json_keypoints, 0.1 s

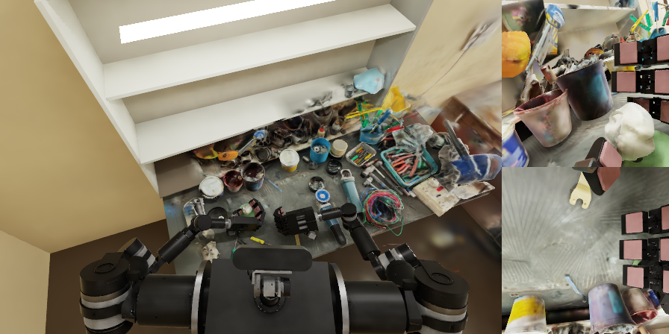R 453 -133 72, -36 31 -88, 56 83 7, 53, tips -26 91 161, -27 145 172, -33 168 148, -29 187 122. L 540 105 55, 42 -7 -91, -45 85 -28, 41, tips -23 -97 160, -21 -157 170, -39 -157 130, -38 -175 102. Camera -111 25 1467, 55 4 -84, 3 -100 -2
{"right": {"points": [495.9, -170.0, 177.8, 432.7, -163.1, 69.6, 473.6, -102.3, 74.5], "thumb": [-26.2, 91.4, 160.9], "index": [-27.5, 144.9, 171.9], "middle": [-32.5, 167.5, 148.4], "ring": [-29.5, 187.3, 121.8]}, "left": {"points": [490.1, 114.0, 163.4, 526.6, 131.0, 46.3, 554.0, 79.0, 63.3], "thumb": [-22.9, -96.8, 160.3], "index": [-21.4, -157.2, 169.7], "middle": [-38.6, -157.1, 129.6], "ring": [-37.5, -174.8, 102.2]}}

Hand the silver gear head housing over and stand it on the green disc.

{"right": {"points": [496.9, -172.2, 172.9, 431.9, -168.1, 65.6, 472.6, -107.3, 68.2], "thumb": [-26.2, 91.3, 161.0], "index": [-27.9, 144.4, 171.4], "middle": [-32.3, 167.9, 148.7], "ring": [-29.2, 187.8, 122.1]}, "left": {"points": [490.2, 113.9, 163.4, 527.0, 130.5, 46.6, 553.8, 79.7, 63.1], "thumb": [-22.8, -96.8, 160.4], "index": [-21.9, -157.5, 170.0], "middle": [-38.7, -156.9, 129.4], "ring": [-37.4, -175.3, 102.6]}}
